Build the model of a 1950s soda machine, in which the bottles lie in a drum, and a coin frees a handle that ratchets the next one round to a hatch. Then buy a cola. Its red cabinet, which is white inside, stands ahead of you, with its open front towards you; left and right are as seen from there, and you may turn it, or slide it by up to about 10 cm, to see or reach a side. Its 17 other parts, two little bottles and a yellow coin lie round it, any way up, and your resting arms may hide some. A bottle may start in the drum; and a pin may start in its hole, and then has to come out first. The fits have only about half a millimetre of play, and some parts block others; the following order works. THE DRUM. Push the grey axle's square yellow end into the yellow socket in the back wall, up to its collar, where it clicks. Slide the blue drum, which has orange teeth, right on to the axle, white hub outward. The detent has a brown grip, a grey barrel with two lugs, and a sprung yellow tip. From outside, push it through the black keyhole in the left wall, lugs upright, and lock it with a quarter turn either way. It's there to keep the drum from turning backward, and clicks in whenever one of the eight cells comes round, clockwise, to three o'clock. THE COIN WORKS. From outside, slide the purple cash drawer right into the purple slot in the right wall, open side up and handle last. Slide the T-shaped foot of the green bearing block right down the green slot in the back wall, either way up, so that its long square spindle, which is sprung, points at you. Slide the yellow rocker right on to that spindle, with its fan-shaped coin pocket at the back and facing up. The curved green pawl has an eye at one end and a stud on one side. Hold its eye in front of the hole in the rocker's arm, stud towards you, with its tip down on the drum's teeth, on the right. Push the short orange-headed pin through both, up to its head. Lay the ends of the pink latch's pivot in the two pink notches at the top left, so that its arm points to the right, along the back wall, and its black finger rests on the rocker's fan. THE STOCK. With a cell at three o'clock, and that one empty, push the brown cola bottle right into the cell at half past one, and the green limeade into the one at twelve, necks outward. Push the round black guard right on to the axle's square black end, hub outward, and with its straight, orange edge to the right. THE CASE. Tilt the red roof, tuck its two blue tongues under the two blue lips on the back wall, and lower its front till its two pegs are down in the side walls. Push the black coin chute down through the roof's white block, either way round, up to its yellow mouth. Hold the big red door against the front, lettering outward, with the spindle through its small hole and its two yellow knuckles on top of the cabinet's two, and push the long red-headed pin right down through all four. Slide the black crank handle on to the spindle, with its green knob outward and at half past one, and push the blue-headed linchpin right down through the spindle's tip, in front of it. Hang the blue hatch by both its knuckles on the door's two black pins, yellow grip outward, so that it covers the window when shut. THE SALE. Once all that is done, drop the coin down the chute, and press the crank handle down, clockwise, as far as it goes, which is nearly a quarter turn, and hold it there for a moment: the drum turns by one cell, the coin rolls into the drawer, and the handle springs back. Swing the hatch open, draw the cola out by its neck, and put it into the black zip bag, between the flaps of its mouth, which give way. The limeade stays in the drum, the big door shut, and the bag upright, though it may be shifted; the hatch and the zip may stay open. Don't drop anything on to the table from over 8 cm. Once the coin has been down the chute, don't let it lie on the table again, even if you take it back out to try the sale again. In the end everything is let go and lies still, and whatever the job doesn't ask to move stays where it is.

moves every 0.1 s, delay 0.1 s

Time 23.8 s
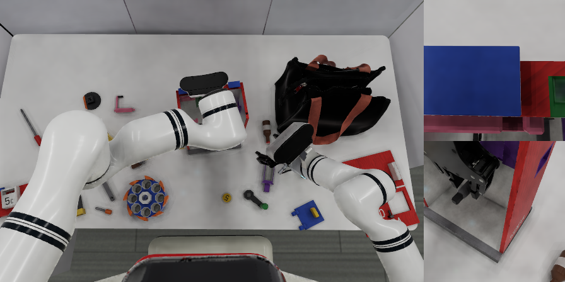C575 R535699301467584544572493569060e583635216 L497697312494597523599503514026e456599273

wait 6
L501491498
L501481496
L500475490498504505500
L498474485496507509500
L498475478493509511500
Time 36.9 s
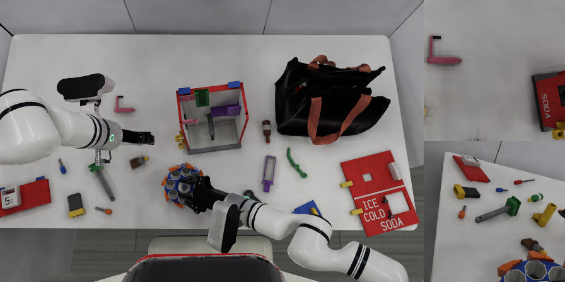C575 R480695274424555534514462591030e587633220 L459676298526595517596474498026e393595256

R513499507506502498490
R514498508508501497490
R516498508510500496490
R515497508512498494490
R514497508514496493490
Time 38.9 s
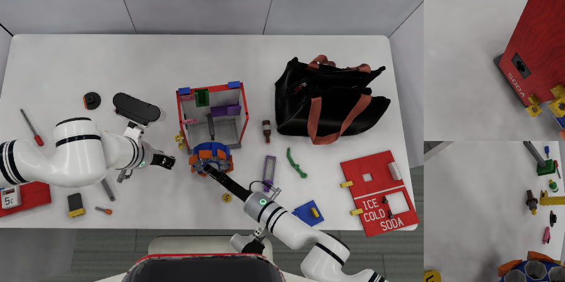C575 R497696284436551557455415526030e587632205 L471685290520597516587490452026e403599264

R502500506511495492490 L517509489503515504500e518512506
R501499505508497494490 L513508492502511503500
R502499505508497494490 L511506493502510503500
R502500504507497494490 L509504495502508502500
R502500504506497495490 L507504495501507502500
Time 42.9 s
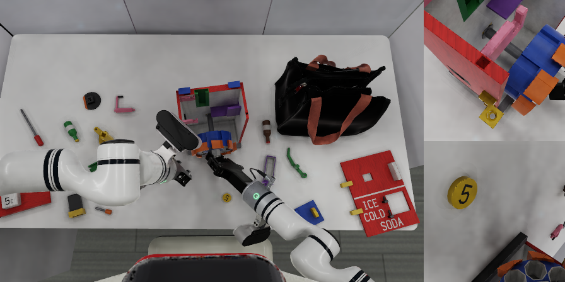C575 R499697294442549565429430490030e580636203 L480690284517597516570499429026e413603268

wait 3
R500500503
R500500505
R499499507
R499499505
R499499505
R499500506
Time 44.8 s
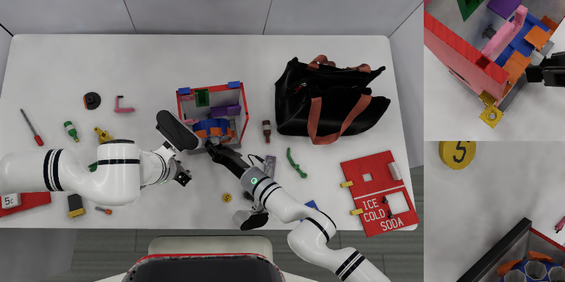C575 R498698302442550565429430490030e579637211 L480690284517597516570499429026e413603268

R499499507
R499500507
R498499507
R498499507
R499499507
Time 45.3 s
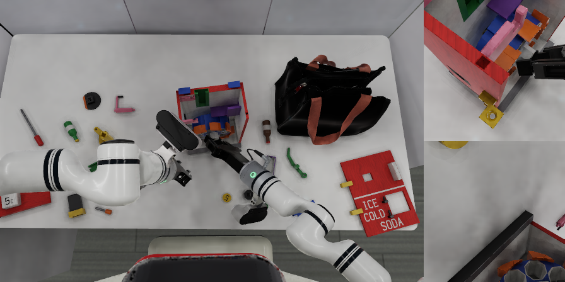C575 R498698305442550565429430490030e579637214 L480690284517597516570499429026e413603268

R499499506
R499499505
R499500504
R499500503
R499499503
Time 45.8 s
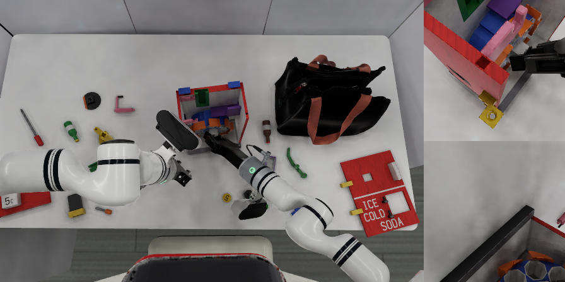C575 R498698308442550565429430490030e579637216 L480690284517597516570499429026e413603268

R499499502
R500500500
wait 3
R500500500500500500514
R500500500500500500514
R500500500500500500513
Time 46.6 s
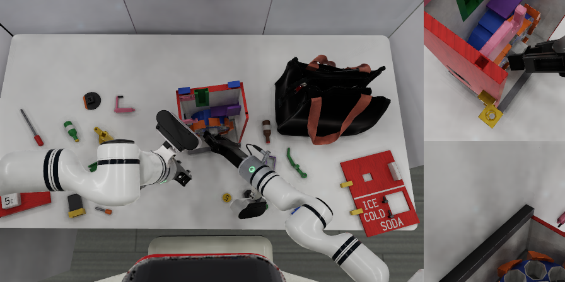C575 R498698308442549565429430490030e579637217 L480690284517597516570499429026e413603268

hold
hold
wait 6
R504496496 L485504502499504502500
R508493491 L471507503498508505500
R510493490 L466508504497506506500
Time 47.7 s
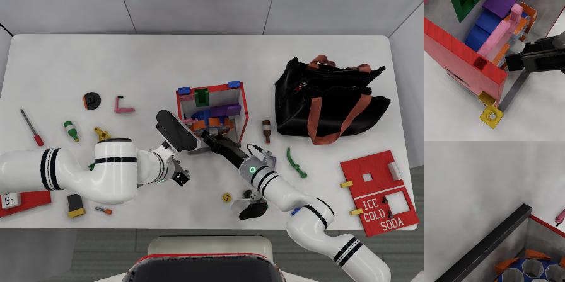C575 R498696307442549565429430490043e580637216 L477690285516597515566501425026e412602267

R512494488499499499500 L468508503497507505507
R513493486500498499500 L465509503496508505507
R513494487500498498500 L466508502497506505500
R513496488499497498500 L468507503497506505500e488500492
R512495489499496498500 L466509502496508505500e489501492
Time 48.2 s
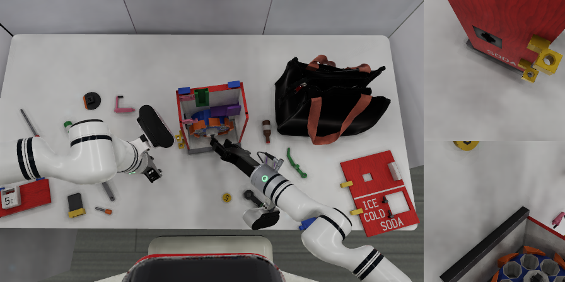C575 R504693301441550563429431489043e586633212 L460695287508599509553503416032e405598265

R512497491500497498500 L468508502496505505500
R506497495 L470507502496505504500
R502499498 L472507502497507504500
L474506501497505504500
L480505500497504502500
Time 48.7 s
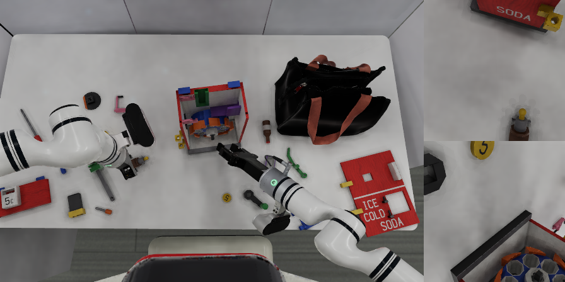C575 R507692298440552561428432487043e592630212 L445698288500600503541503409032e401597263

L489503500
L490503499499501501500
L491503499499502501500
L489503500498501501500
L491502500498501501500
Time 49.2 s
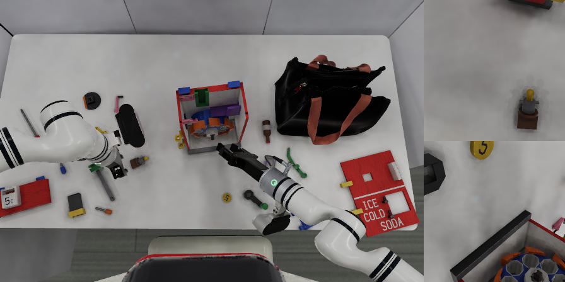C575 R507692298440552561428432487043e592630212 L439700289498600501535501407032e400596262

L493501500
L494501499499501501500
L493502499
L493502499499501501500e498504497
L495501499
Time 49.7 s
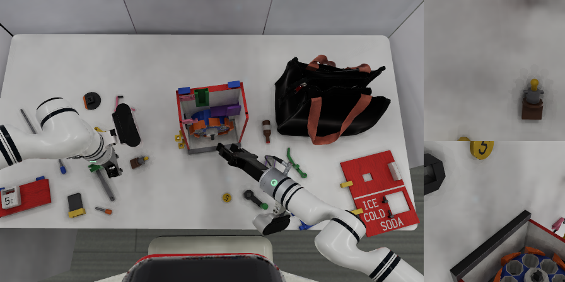C575 R507692298440552561428432487043e592630212 L436701289496600500533501406032e399596262

hold
hold
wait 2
L511509504
L520516507499501501500
L521514506
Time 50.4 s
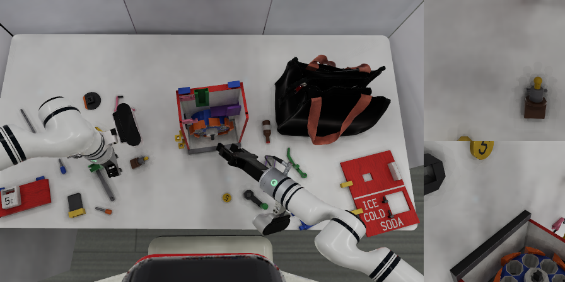C575 R507692298440552561428432487043e592630212 L435702289495600499534500406032e400598262

L517513504
L511514504
L510513503
L508509502
L504508501
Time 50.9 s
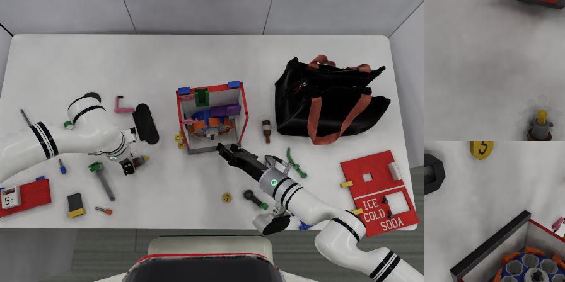C575 R507692298440552561428432487043e592630212 L443710292495600498533499406032e409604265

L501508501
L499507500
L499507499
L499505499
L500505500
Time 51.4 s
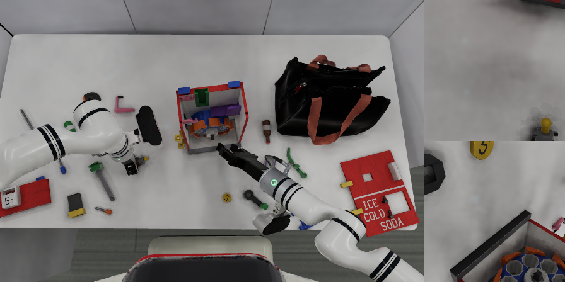C575 R507692298440552561428432487043e592630212 L444713292495600498532500405032e411606265

L500506500
L499505499
L499503499
hold
hold
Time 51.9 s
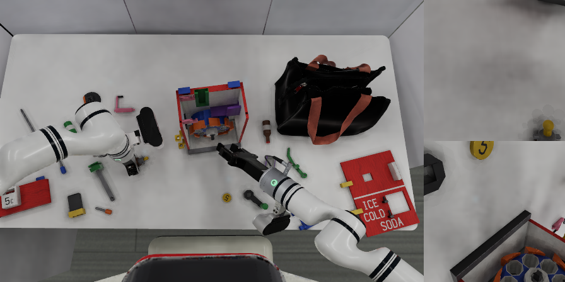C575 R507692298440552561428432487043e592630212 L444715292495600498532500405032e411607265

hold
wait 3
L500501500500500501467
L500501500500500501467
L501500500500500500476
L501500500500500500476
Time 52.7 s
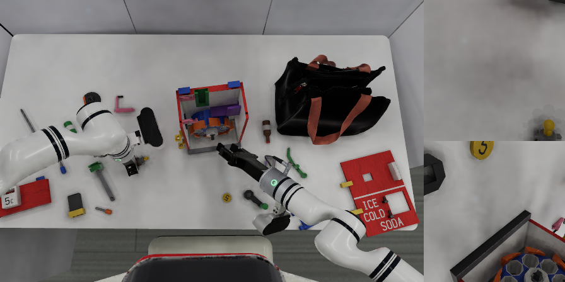C575 R507692298440552561428432487043e593629213 L443715292494600498532500405025e412607265

L500500500500500500476
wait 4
R499493497503493498500 L500494500
R499486494506486495500 L500489500
R501483496508484495500 L508481494500501494490
R501485496508485495500 L519476487500503487490
R501490497506490496500 L514482487500502489490
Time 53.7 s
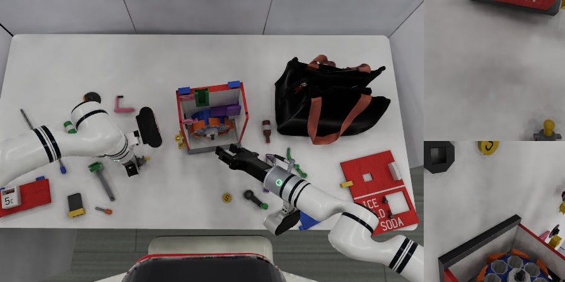C575 R506687296433550554428437469043e600622221 L446710290500600498530498404025e408605264

R501488497507489497500 L513486486500501488490
R499484494508485497500 L520485483500502485490
R501482496510484496500 L522484482500502483490
R501483496510484496500 L523484483500503483490
R501484495511484497500 L523484484500503482490
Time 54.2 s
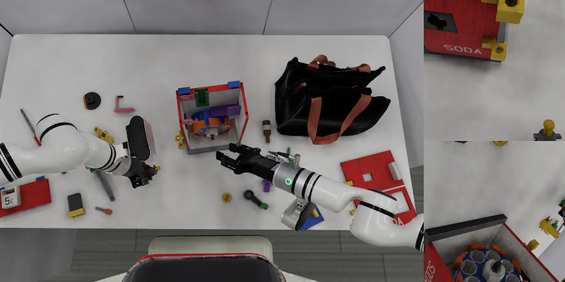C575 R506680292423547543436447445043e606609234 L457702282525597499522493403025e396603255

R501483496511484497500 L524484486500502482490e483510473
R500483494511484497500 L523485489501501483490e487512473
R500482495512484498500 L525485489501502482490
R500483494512484499500 L526484491501502482490
R500484495512485499500 L525483495501501482490
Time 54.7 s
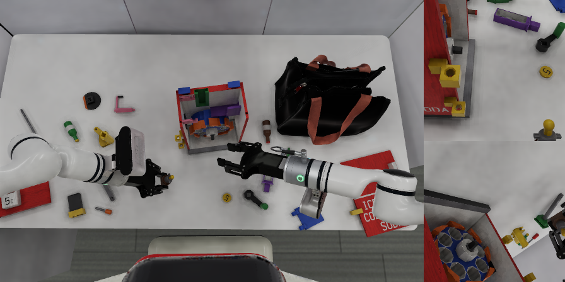C575 R506671289415543529454462420043e607597244 L469694277554584498511491401025e390608243

R499483494512485500500 L526483498501501482490
R500483494512485501500 L526483500501501482490
R500484494513485501500 L527483502501502482490
R500484494513485501500 L527482503501501481490
R499484493512486502500 L528482506501501481490
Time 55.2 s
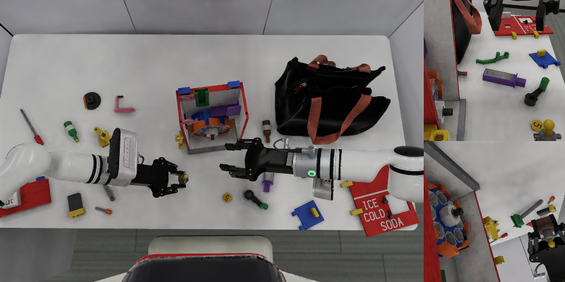C575 R505663285408537514478481404043e606591249 L482687277577564499504494400025e391616236

R499486494511488502500 L525483506501501484490
R499490496508492501500 L519486505501500489490
R499493498506494501500 L515488504501500490490
R500494499504495501500 L513490505501501491490
R500495499504496501500e496496507 L512490504501500492490
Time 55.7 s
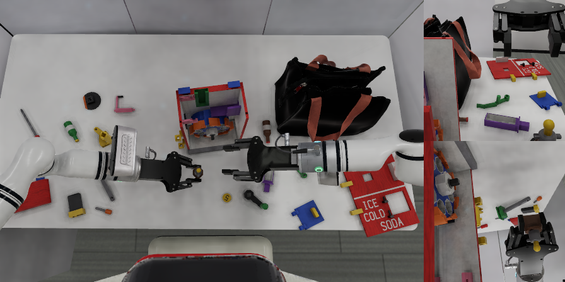C575 R505657283406534504494495400043e604590252 L491681280589546499501497400025e398624235

R499496498503497501500 L511490504501500493490
R499497499502498501500 L508492504501500494490
R500497500502498500500 L507493504501500495490
L505494503500500496490
L505494502500500497490
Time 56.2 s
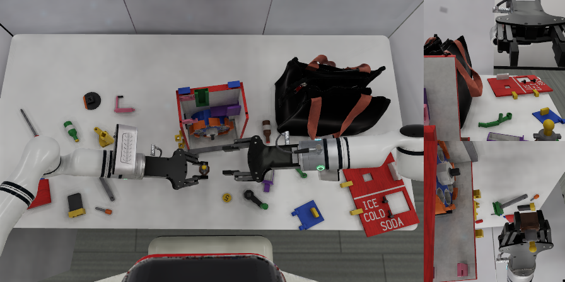C575 R505656282405532501499499400043e603588254 L494679281593538499500499400025e402627236

L506493503501500496490
L506493504501500495490
L505494504500500496490
L503494503
L502495502
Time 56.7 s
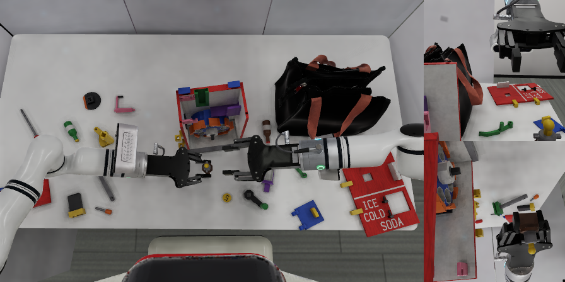C575 R505655282405532501499499400043e603588254 L496678282594533499499499400025e404628237

L501496501
L501497502
L500497502
L500497502
L501497501
hold
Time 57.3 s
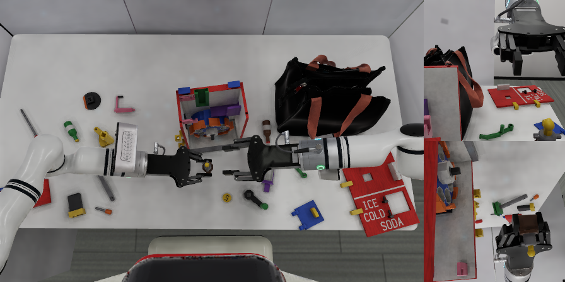C575 R505655282405533501499500400043e603588254 L497677282594533499499499400025e404628237

hold
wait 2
R495514500
R492526500
R491526498500500501500
R490520498
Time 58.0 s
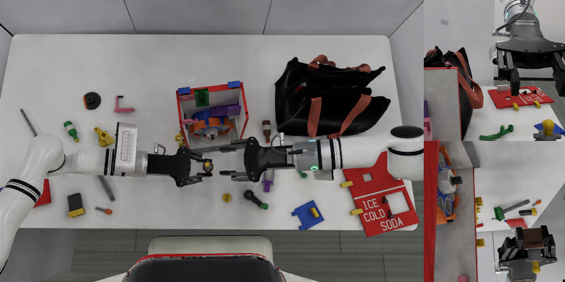C575 R503661283405533501499500400043e601593255 L497677282595532499499499400025e404628237

R489515498
R490513499
R492511500
R494508499
R495505499
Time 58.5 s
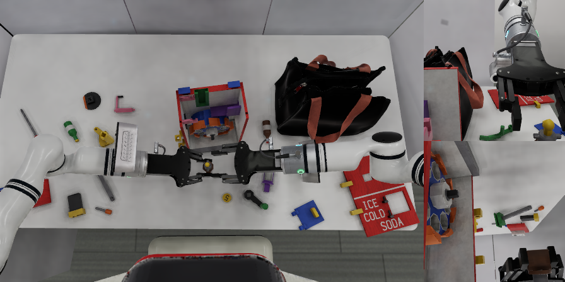C575 R499668282405532501499500400043e598600256 L497677282595532499499499400025e404628237

R494505500
R493504500
R493503500
R493503500
R495501499
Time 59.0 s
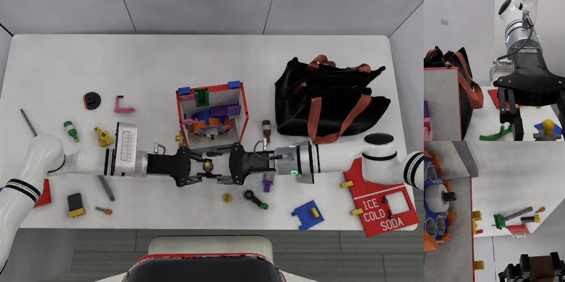C575 R496670282405532501499500400043e596602256 L497677282595532499499499400025e404628237

R498501500501500500460
R499500500501500500460
R499500500500500500470
R499500500500500500477
R500500500500500501477
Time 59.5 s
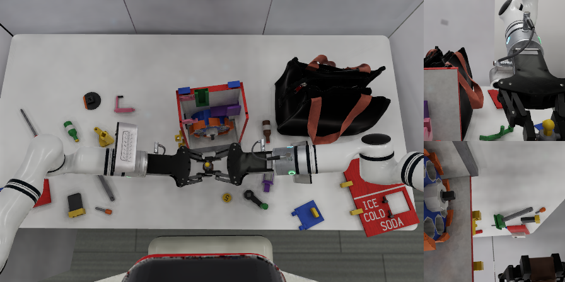C575 R496670282405532501499500400024e596602256 L497677282595532499499499400025e404628237

R500500500500500500478
Re498498503
hold
hold
hold
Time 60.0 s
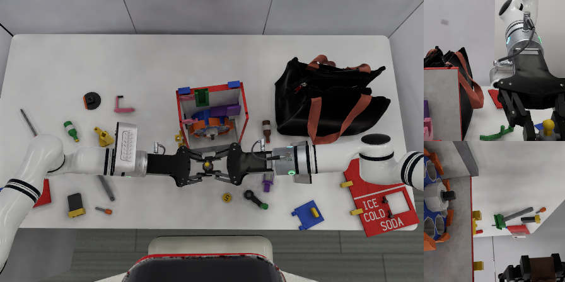C575 R496670282405532501499501400024e596602257 L497677282595532499500499400025e404628237

hold
L500500500500500500514
L500500500500500500512
L500500500500500500510
hold
hold
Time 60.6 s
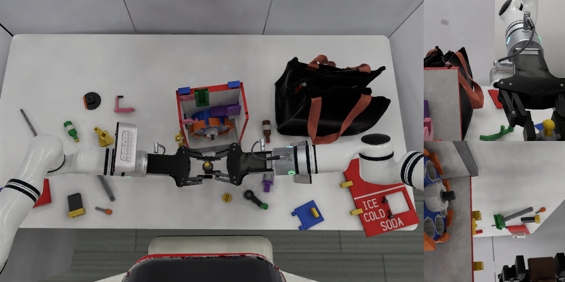C575 R496670282405532501499500400024e596602257 L497677282595532499500499400036e404628237

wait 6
L494498500
L488496501
L482494501
L479494500
R500501500508497500490 L477496498492497500500
R500501500515495500490 L476498496484495499500
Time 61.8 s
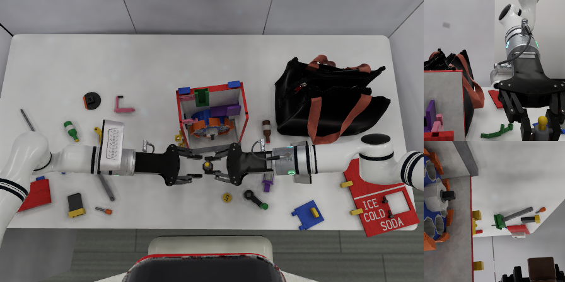C575 R496670282405532501500503400024e596602257 L490674282595532499500497400036e401626237

R500501500517495500490 L480501495482494500500
R500502499517494500490 L487502495483494500500
R500502499517494500490 L490503493483495499500
R500502500517495500490 L490504493482495499500
R500502500517495500490e498499503 L490503494482495499500
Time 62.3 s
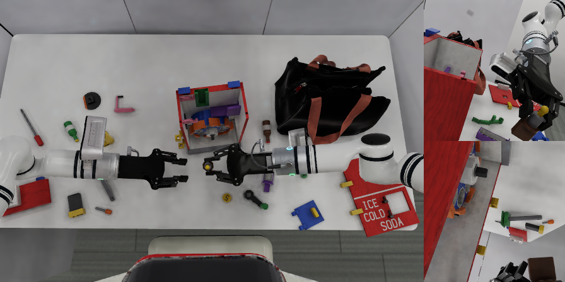C575 R496670282405531501511534407024e596604255 L483674280595530499510466406036e398624235

R500503500517494500490e497498505 L490503494483495499500
R500501501517494500490 L493502496490497500500
R500501500518495500490 L497501497497499500500
R500502499517495500490 L499501498
R500503499517495500490e498500502 L500502498
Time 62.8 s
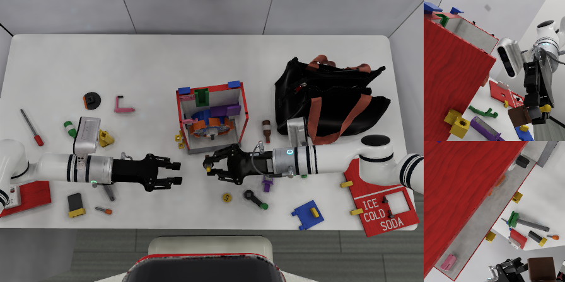C575 R496671282405531501519561423024e596604255 L480674279596529499514450415036e398623235

R500502500517495500490e497499504 L500501499
R500501500516494500490
R500501501517494500490
R500502500518495500490
R500502499517495500490
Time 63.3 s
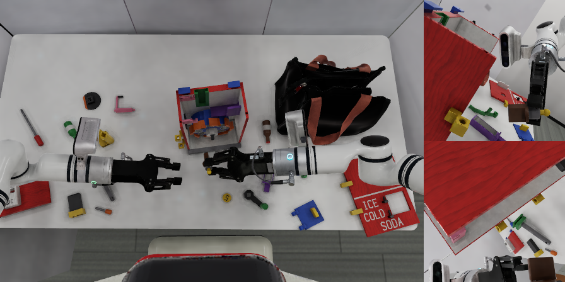C575 R496672282405531501526582449024e595605255 L479675279596529499514450415036e398623235

R500502499517495500490e498499503
R500502500517494500490e497498504
R500501500516495500490
R500501500518495500490
R500502498517495500490
